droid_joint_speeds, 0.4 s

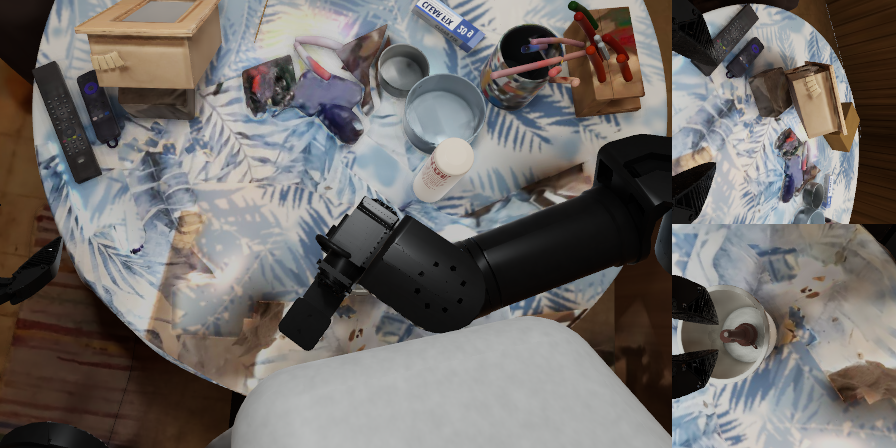R joints -74 -20 108 -129 29 56 85, 261 12 123, 6 -3 -100, 53 85 1, 25. L joints 33 9 60 -141 2 46 -77, 270 438 240, 74 -33 -58, -41 -91 0, 92. Camera 169 40 896, 18 1 -98, 6 -100 0

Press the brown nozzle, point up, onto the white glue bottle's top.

[0.15, 0.02, 0.14, 0.27, -0.02, -0.14, -0.28, 0.74, 0.00, 0.00, 0.00, 0.00, 0.00, 0.00, 0.00, 0.00]
